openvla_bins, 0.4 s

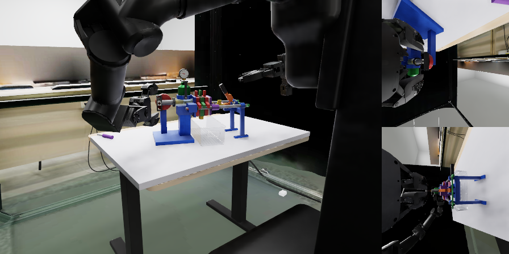R 212 -197 1012, -94 31 -12, 21 25 -94, 7. L -126 -95 951, 31 -26 91, 0 -96 -27, 76. Camera 313, 0 -96 -26

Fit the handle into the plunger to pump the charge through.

128 128 128 128 128 128 20 107 140 121 100 110 152 236
